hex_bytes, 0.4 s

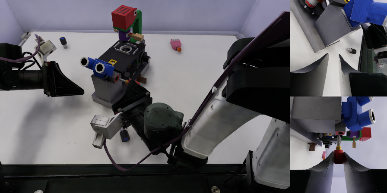R -31 353 334, -56 1 83, -3 -100 -1, 21. L -199 398 361, 94 19 28, 33 -66 -67, 23. Camera 483, 2 76 65, 100 -3 0

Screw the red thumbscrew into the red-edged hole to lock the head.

80B7F98128037FB80AFFF800800800800800800BD1
